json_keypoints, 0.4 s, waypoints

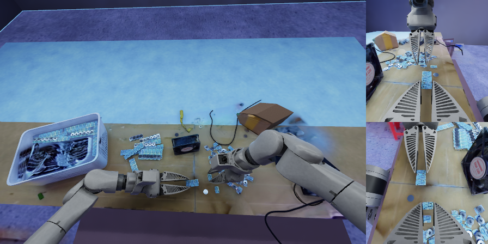R 570 -89 42, -4 42 -91, 99 10 0, 25. L 540 19 37, 10 -90 -43, -99 -11 0, 26. Camera 394 -9 759, 52 6 -85, 4 -100 -4
{"right": {"points": [575.3, -139.5, 150.7, 547.5, -91.8, 41.8, 592.5, -87.0, 41.8]}, "left": {"points": [528.6, 127.2, 87.7, 517.6, 16.8, 36.6, 563.0, 21.8, 36.5]}}

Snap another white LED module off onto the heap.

{"right": {"points": [606.4, -129.9, 143.7, 593.1, -101.4, 27.5, 613.0, -99.4, 27.4]}, "left": {"points": [528.3, 127.0, 88.0, 530.1, 18.0, 36.9, 549.9, 20.2, 36.8]}}
